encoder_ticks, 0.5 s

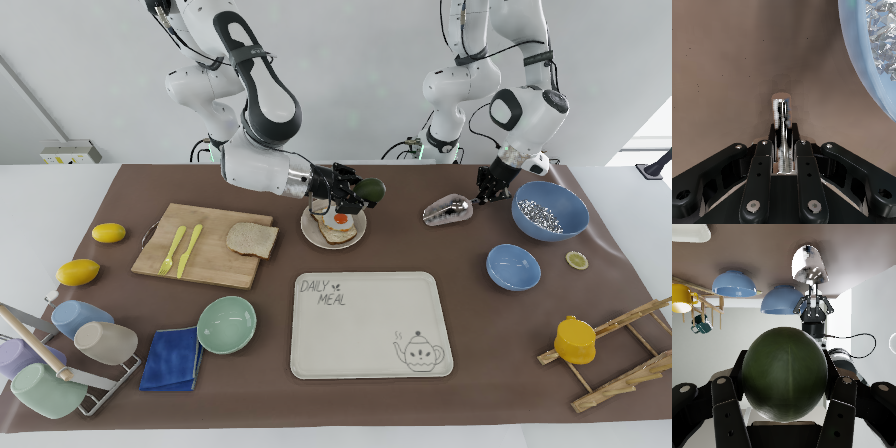R joints 22 8 7 -120 86 124 58, 467 69 210, -8 91 -40, -100 -8 0, 62. L joints 6 -25 0 -164 -13 139 -87, 342 447 38, 3 -14 -99, 96 28 -1, 17. Camera 981 -35 795, -59 3 -81, 3 100 1
2301,2138,2129,681,3022,3457,2713,62,2117,1763,2042,179,1903,3632,1056,17

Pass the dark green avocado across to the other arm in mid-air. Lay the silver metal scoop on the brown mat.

2301,2163,2131,713,3029,3446,2712,23,2106,1761,2045,176,1868,3639,1089,0
